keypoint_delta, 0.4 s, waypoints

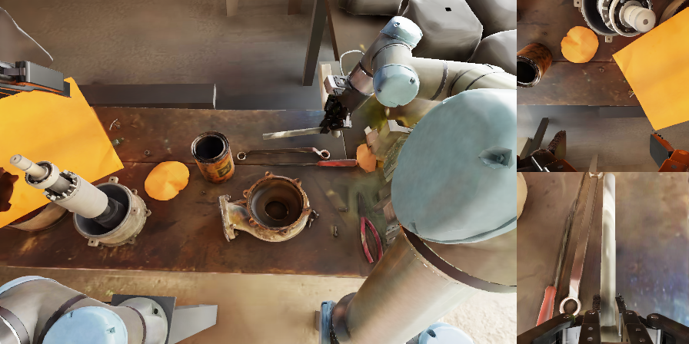R 178 681 466, -36 93 -11, -13 7 99, 17. L -368 338 315, -1 88 48, -100 -3 4, 87. Camera 755, -3 90 43, 100 3 0

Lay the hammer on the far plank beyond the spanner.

R500548496494501526503499493
